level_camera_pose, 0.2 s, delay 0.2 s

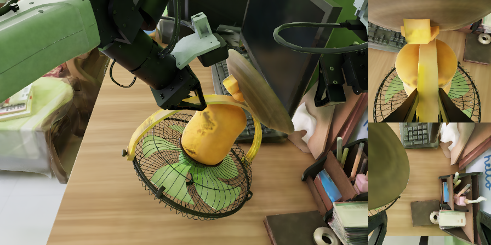R 253 255 336, -3 89 45, 100 2 3, 98. L 20 296 388, 61 76 23, 32 3 -95, 21. Camera 560, -1 67 74, 100 1 0
R563564334497589545600502503098 L505574347561576523532503405021

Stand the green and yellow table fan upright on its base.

L506569342532592524529515405000
